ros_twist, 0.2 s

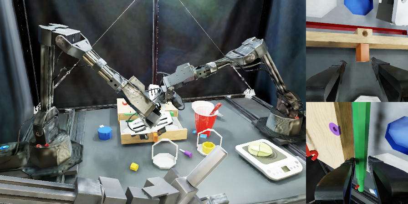R 168 101 81, 57 25 -78, -82 5 -57, 16. L 11 105 60, 62 -22 -75, -4 -97 26, 33. Camera -745 287 525, 90 -21 -39, -23 -97 1

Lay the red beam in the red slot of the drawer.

right_twist: {linear: {x: 0.042, y: -0.003, z: -0.056}, angular: {x: 0.02, y: 0.00, z: 0.02}}
right_gripper: {position: 0.000}
left_twist: {linear: {x: 0.036, y: 0.067, z: 0.068}, angular: {x: -0.18, y: 0.39, z: 0.40}}
left_gripper: {position: 0.034}
